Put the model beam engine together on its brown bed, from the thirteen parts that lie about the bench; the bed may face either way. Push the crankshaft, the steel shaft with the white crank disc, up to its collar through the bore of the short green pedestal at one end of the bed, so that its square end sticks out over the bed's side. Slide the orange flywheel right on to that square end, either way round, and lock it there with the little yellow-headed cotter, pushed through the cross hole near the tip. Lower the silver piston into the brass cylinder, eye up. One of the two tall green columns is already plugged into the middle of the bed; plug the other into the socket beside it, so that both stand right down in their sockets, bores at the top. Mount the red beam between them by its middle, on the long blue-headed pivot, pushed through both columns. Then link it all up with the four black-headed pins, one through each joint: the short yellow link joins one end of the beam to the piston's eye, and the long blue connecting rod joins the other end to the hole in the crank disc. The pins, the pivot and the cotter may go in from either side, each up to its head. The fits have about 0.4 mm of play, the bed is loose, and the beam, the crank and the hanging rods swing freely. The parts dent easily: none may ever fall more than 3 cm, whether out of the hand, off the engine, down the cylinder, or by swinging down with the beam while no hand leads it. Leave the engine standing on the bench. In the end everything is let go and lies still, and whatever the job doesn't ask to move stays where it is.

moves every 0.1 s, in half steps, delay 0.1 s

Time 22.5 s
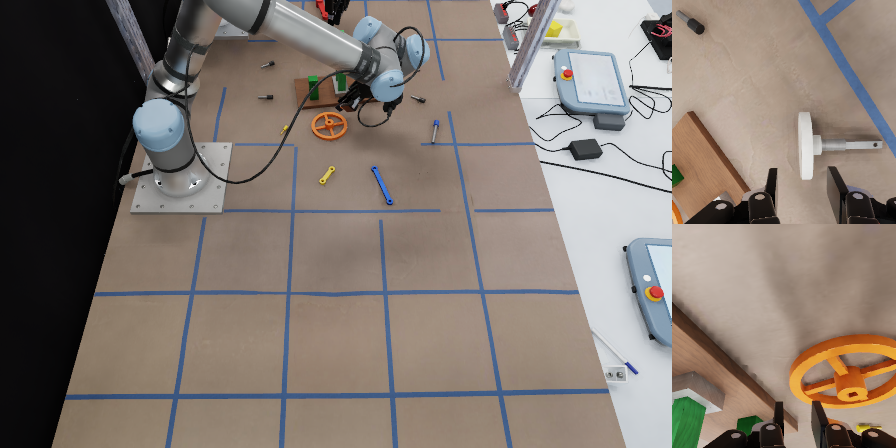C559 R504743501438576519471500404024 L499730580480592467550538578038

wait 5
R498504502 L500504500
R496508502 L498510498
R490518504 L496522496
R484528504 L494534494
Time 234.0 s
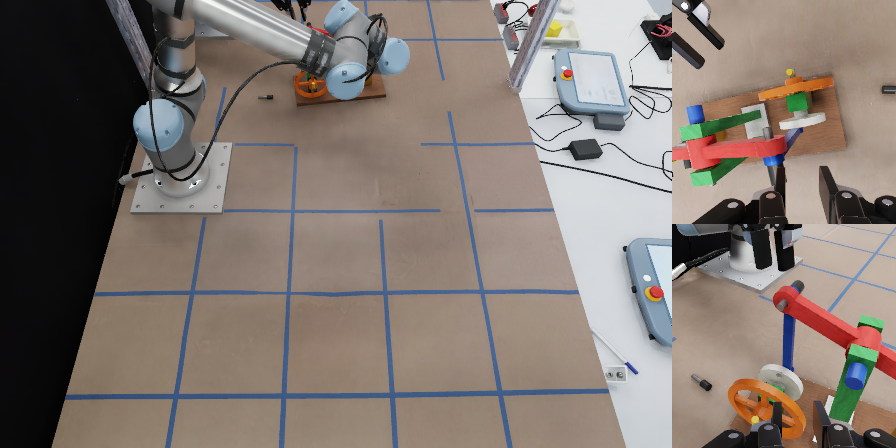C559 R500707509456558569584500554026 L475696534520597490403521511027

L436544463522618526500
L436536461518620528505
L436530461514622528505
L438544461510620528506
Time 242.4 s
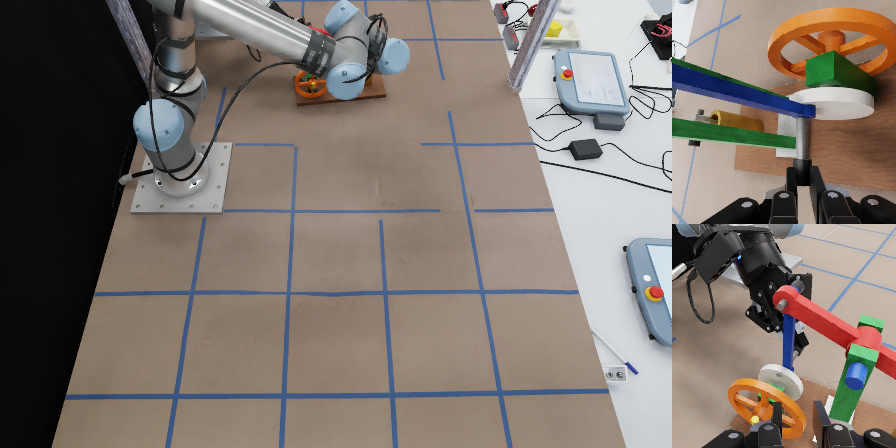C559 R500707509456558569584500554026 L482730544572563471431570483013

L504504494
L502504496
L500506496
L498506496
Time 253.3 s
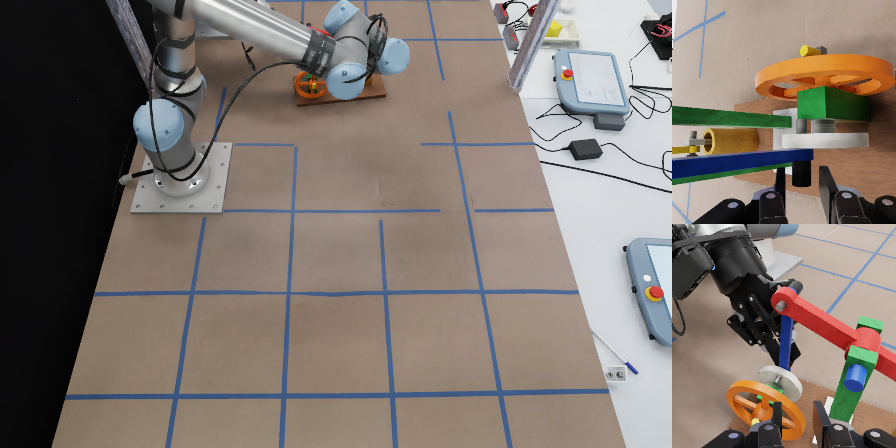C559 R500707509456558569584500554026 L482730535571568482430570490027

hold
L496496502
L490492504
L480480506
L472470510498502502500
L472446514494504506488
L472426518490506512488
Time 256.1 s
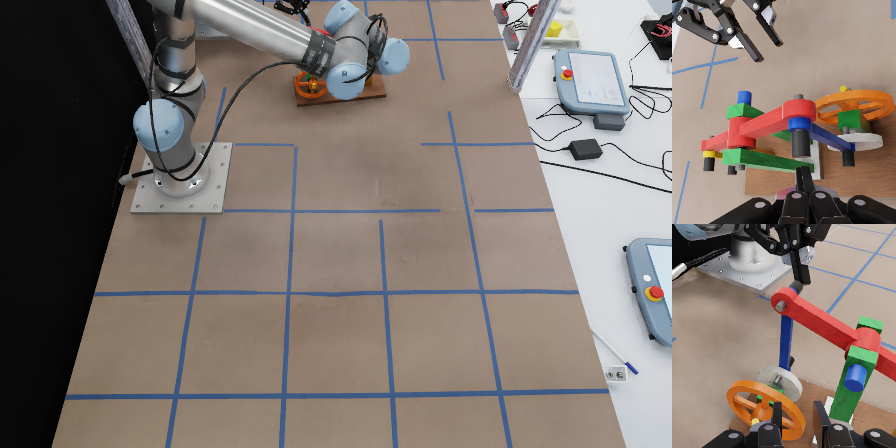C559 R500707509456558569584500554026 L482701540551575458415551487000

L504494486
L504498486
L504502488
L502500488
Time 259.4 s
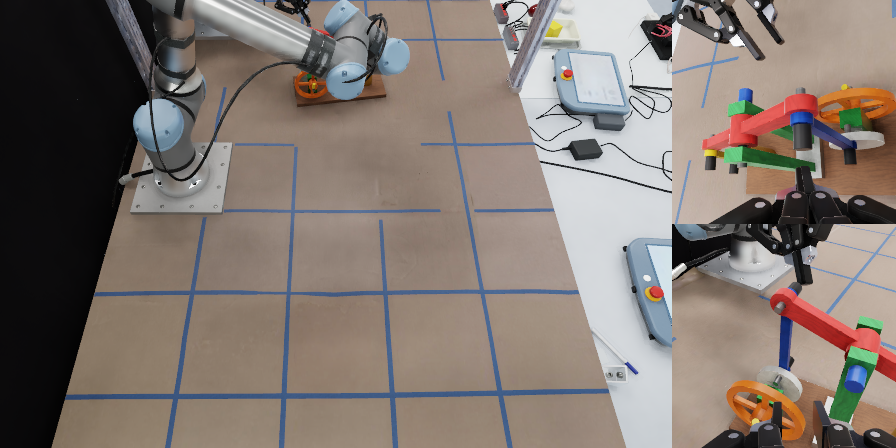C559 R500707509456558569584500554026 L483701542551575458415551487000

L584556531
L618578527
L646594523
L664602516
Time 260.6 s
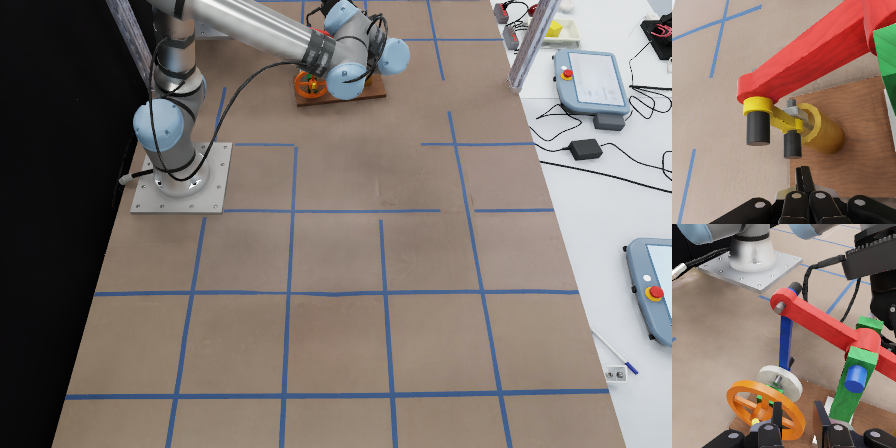C559 R500707509456558569584500554026 L523728548550575457414550488000

L510504500
L506502500
L504500500
hold
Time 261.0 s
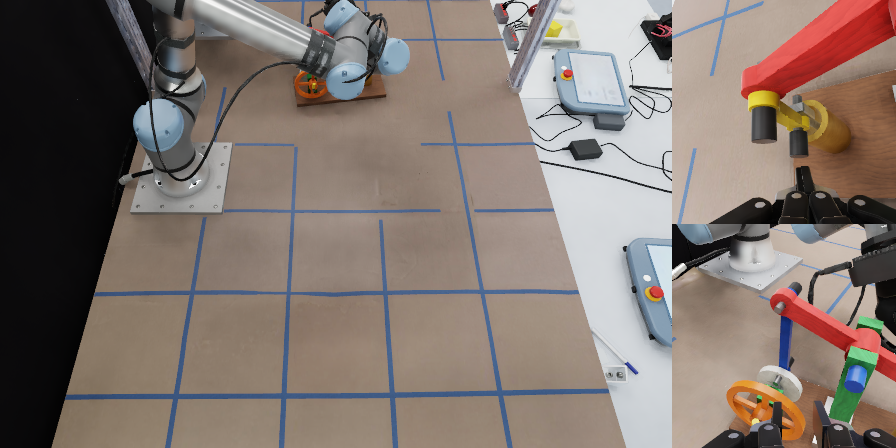C559 R500707509456558569584500554026 L524729548550575457414550488000

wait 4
L500500498
L500500496
L502500492
L502500488
L502498484
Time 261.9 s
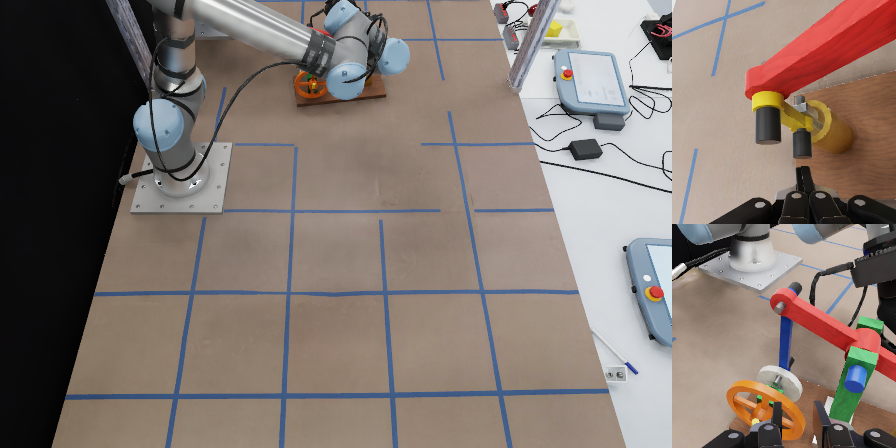C559 R500707509456558569584500554026 L525729547550575457414550488000

L502496484
L502498486
L500502488
L500502490
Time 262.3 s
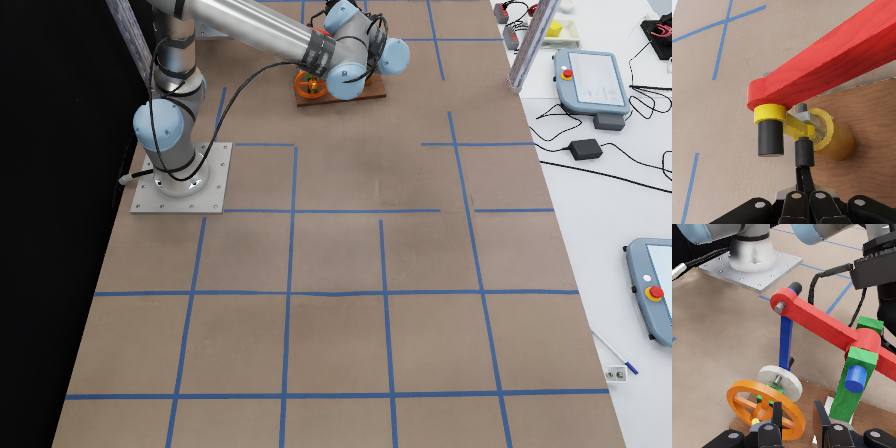C559 R500707509456558569584500554026 L526728546550575457415550488000

L500500492
L500502494
L500504496
L498504498
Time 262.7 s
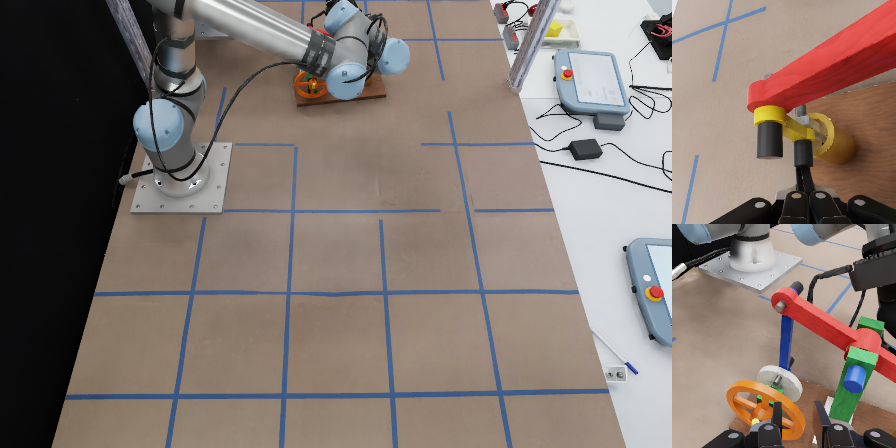C559 R500707509456558569584500554026 L526728545550575457414550488000

hold
L498502502
L498502504
L498502506
L496502508
L496500510
L496500512
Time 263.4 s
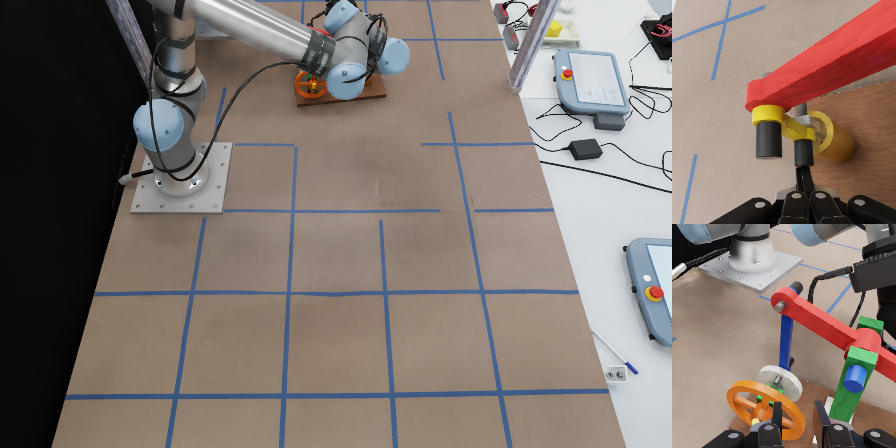C559 R500707509456558569584500554026 L526729545550575457414550488000

L496498510
L496500510
L498500506
L498500504
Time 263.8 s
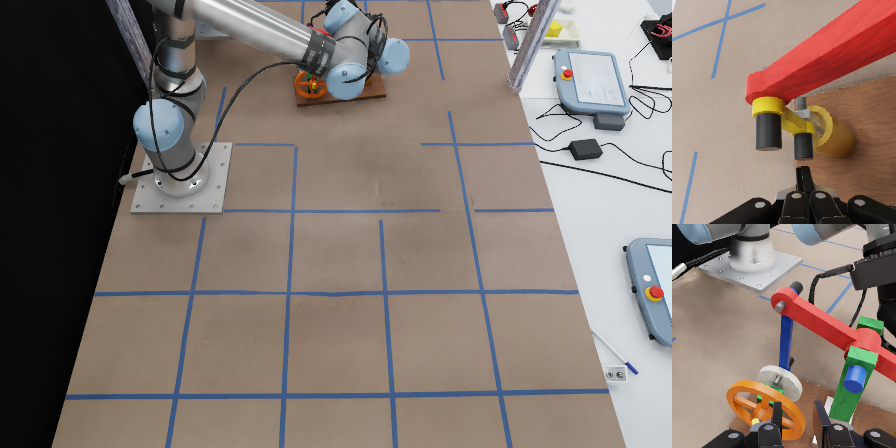C559 R500707509456558569584500554026 L525729546550575457414550488000

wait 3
R504500502496504504500
R506502506492506510500
R512502514484516520495
R516504520476526530495
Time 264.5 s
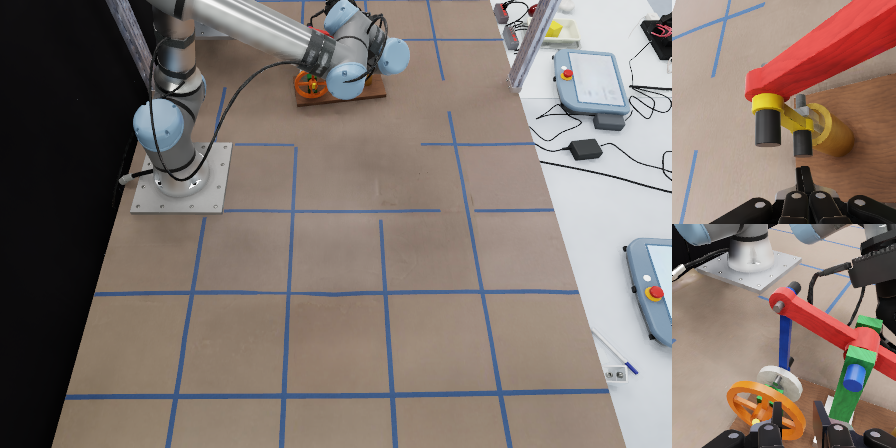C559 R500707509455558569585502553026 L525729547550575457414550488000

R522506530464538544483
R528508536457546554483
R530508540455548556479
R530508538457548554480
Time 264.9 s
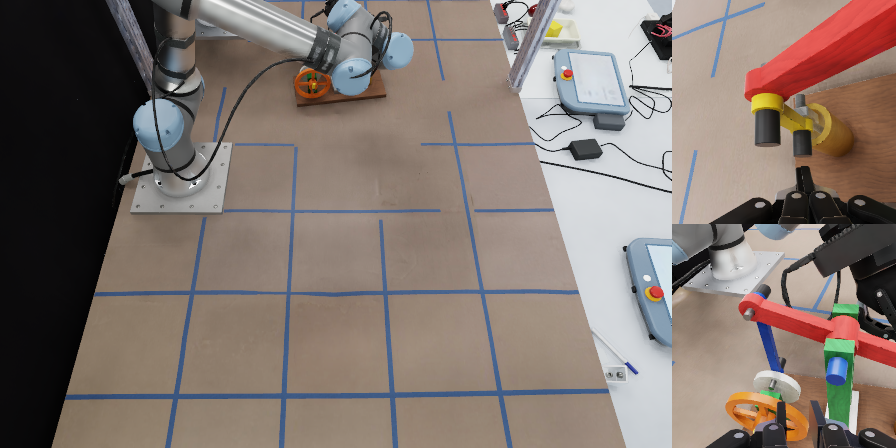C559 R502708512455559567589523539016 L525729547550575457414550488000

R524508532462540544490
R518506526470532536492
R512504516480520524500
R508502510488512514500
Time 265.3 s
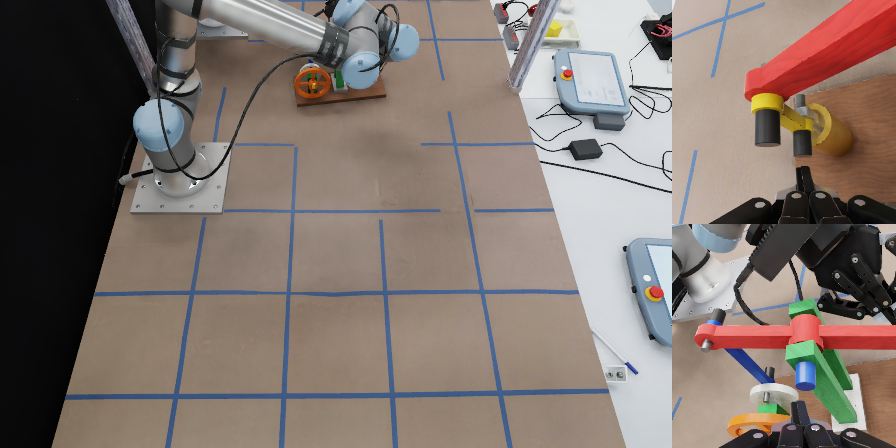C559 R505709516455561565587545518001 L525729547550575457414550488000

R504502506494506508500
R502502504
hold
hold
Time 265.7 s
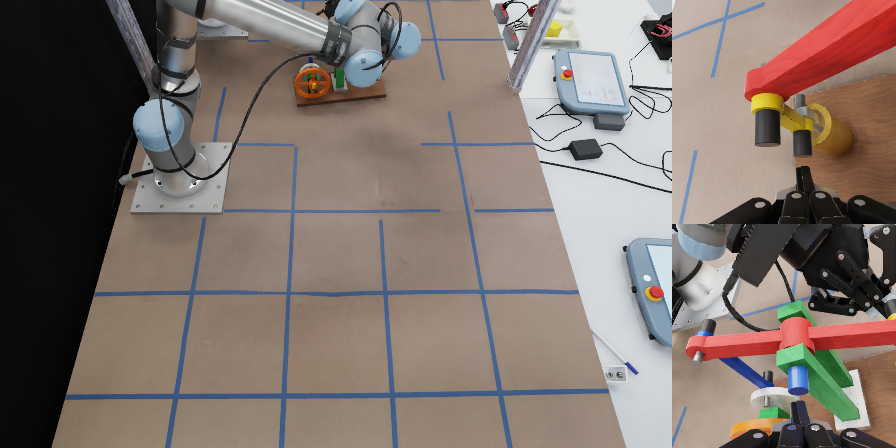C559 R506709517454561565586550513001 L525729547550575457414550488000

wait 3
R500500502
R500498504
R500498508
R500500512
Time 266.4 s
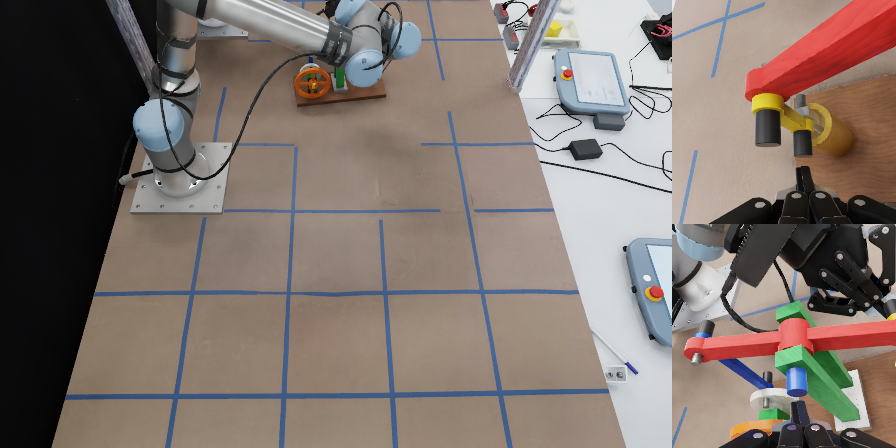C559 R506709518454561565585550513001 L525729547550575457414550488000

R498498512
R498496514
R498498512
R498502510
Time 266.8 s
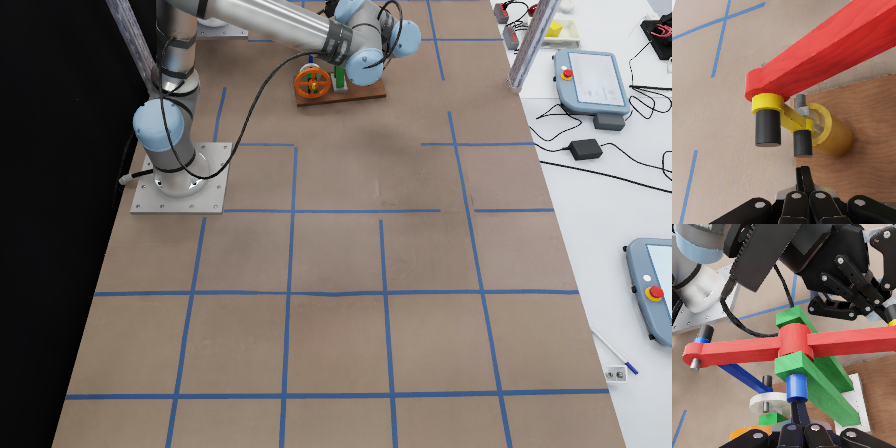C559 R506709519454561565585550513001 L525729547550575457414550488000

R498500508
R498498506
R498500504
R498502502
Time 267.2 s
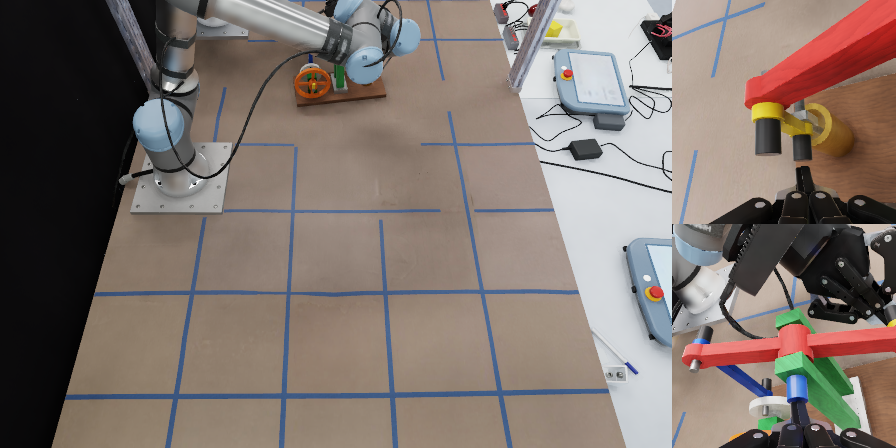C559 R506709520454561565586550513001 L525729547550575457414550488000

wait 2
R500502498
R500502496
R500502494
R500500492
R500500490
R500500490
R500500488
R500500488
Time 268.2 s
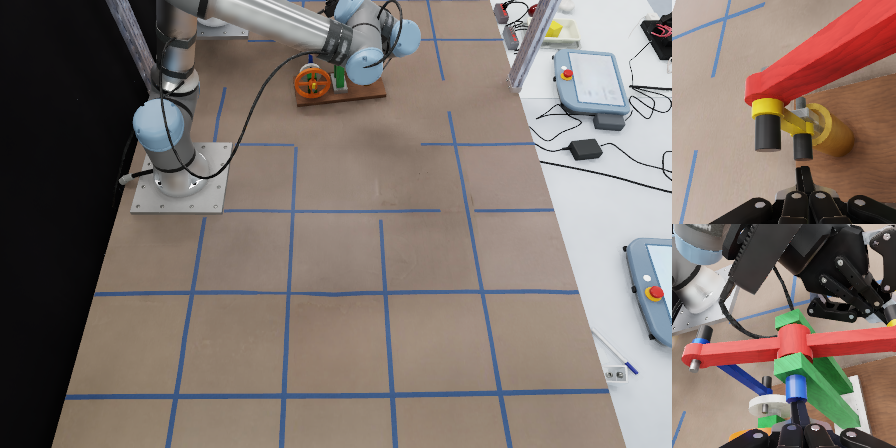C559 R506709519454561565585550513001 L525729547550575457414550488000

R500500488
R500500488
R500500492
R500498494
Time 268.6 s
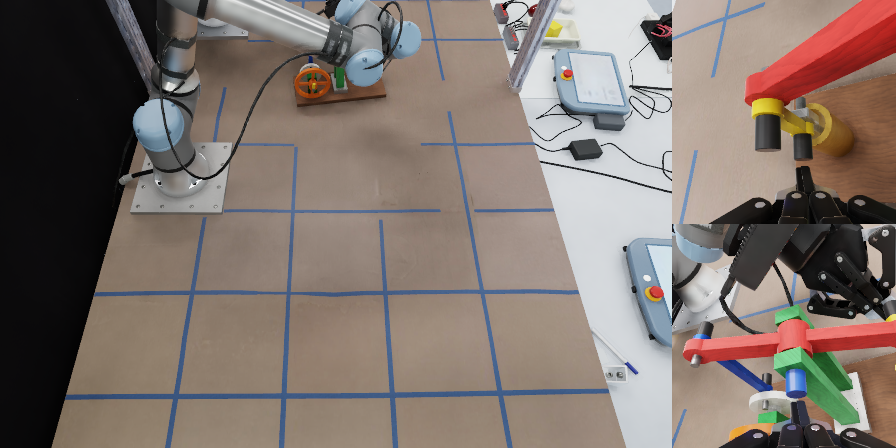C559 R506709518454561565585550513001 L525729547550575457414550488000

R500498496
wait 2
R502498492 L498500506
R502498488 L496498510
R504498480504500492514 L488488520498500506500
R506496472508502486500 L478478526494500510500
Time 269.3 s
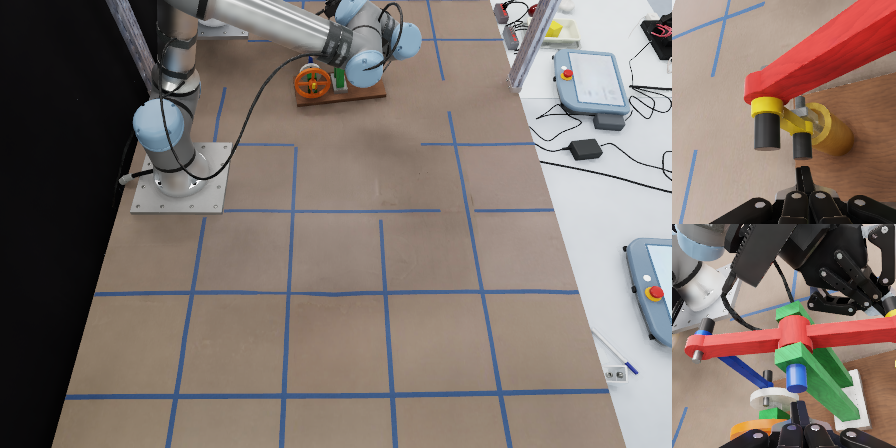C559 R506709517454561565585550513001 L525729547550575457414550488000

R508496460514502472522 L460458532490502520514
R510496452520504460522 L446442539484502528514
R511494448525504448529 L426418539480504540530
R513492446529506440526 L412400539474504548530
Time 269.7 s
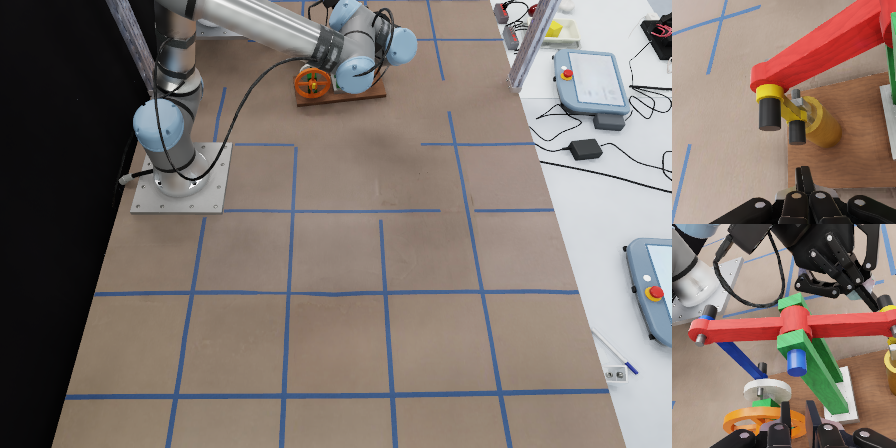C559 R507708513461562568590541515018 L521724551544577454411543486004

R514492450531506438529 L402388535473504554539
R512492456529506440528 L400378531471504556531
R510494466524504450514 L408388527472504550528
R506494474520504460510 L418398523476504546520
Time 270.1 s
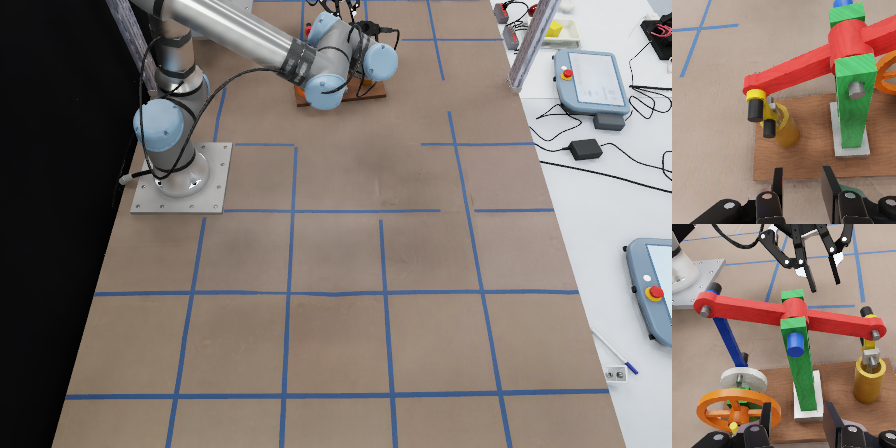C559 R509708506478560577597515516045 L510712555526580445403521485034

R504496484514502474500 L436418517480502534512
R502498490508502484500 L450436512484502526500
R502498496504500492500 L468458508490500516500
L482474504494500510500
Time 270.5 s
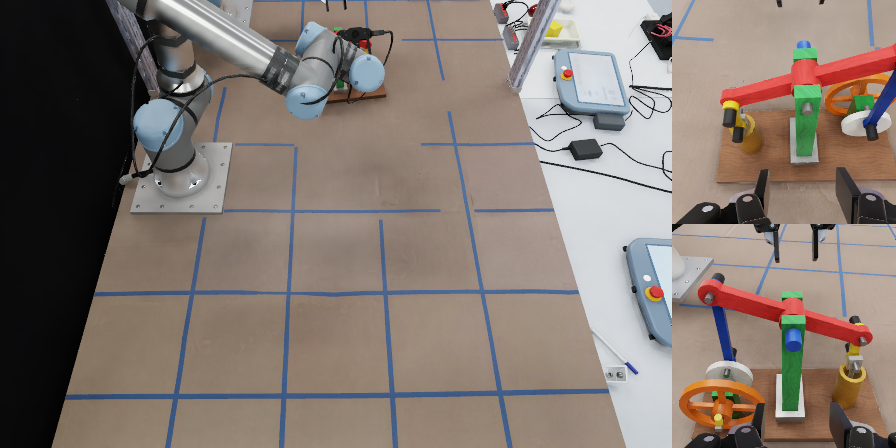C559 R509707504487558581599501515050 L501701558512577438401503485050

L490484502496500506500
L496490502
L498494502
L500496502
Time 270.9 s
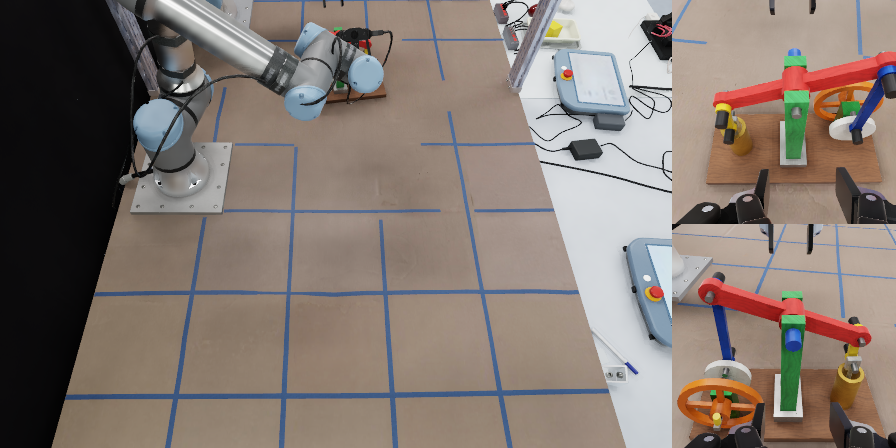C559 R509707504487558581599500516050 L500700558510577437401500485050

hold
hold
hold
hold
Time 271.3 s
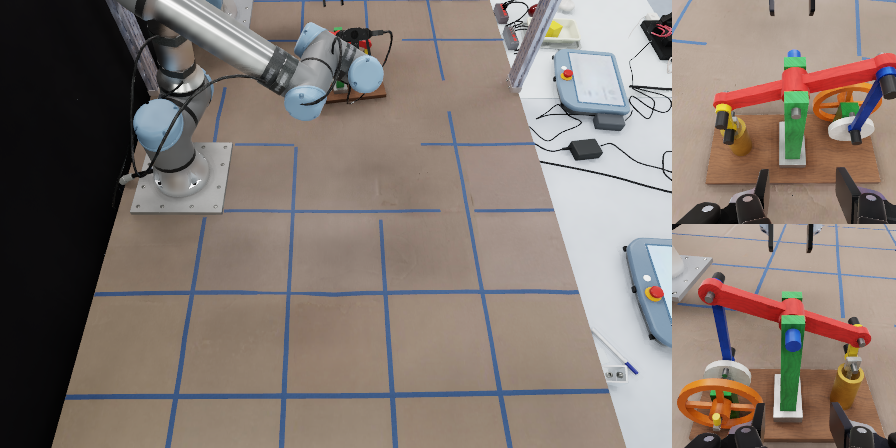C559 R509707504487558581599500516050 L500699558509577436401500485050

hold
hold
hold
hold
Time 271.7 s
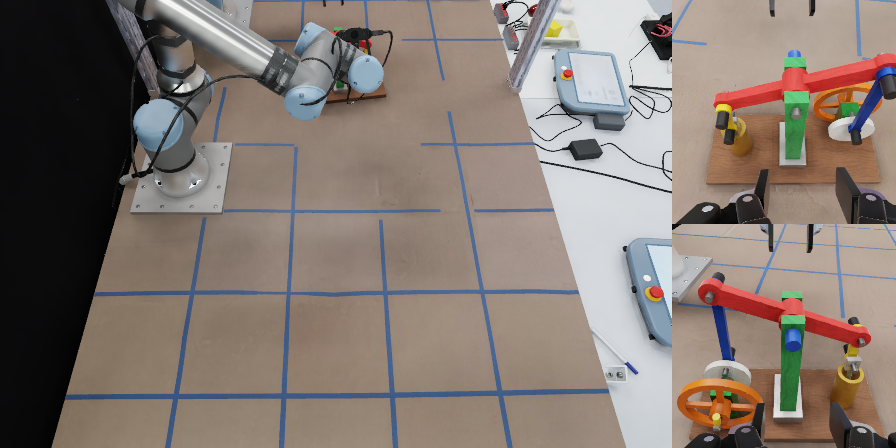C559 R509707504487558581599500516050 L500699558510577436401500485050

hold
hold
hold
hold
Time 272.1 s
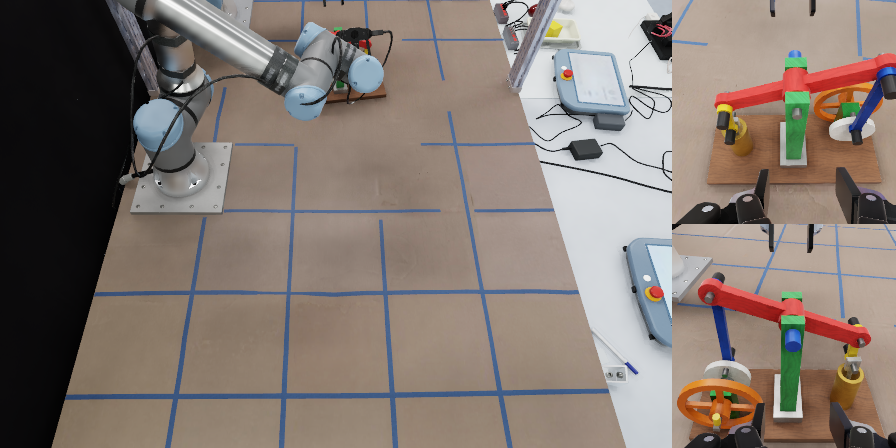C559 R509707504487558581599500516050 L500699558510577436401500485050

hold
hold
hold
hold
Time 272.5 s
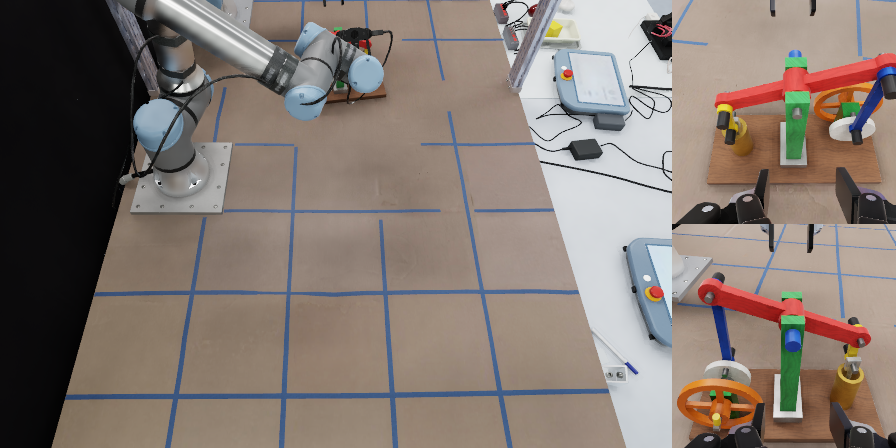C559 R509707504487558581599500516050 L500699558510577436401500485050

done
